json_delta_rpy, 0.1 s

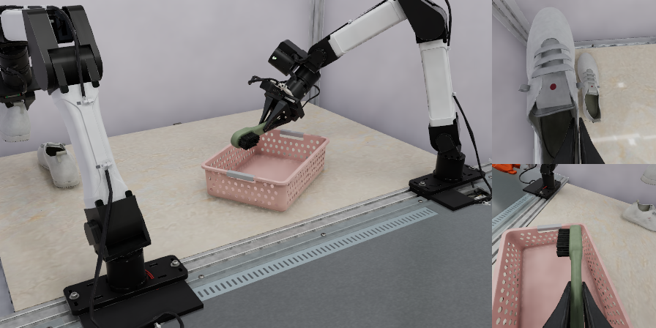R 269 -45 137, -14 80 -58, 94 29 18, 14. L 512 454 203, 56 -8 -82, -6 -100 5, 6. Camera -721 591 555, 79 -46 -40, -51 -86 0

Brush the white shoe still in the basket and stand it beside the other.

{"right": {"position": {"x": -2.1, "y": 2.5, "z": -7.9}, "rotation": {"roll": 0.0, "pitch": 0.4, "yaw": 0.1}, "grip": 0.00}, "left": {"position": {"x": 7.6, "y": 6.1, "z": -7.2}, "rotation": {"roll": -0.3, "pitch": -0.6, "yaw": 0.8}, "grip": 0.00}}
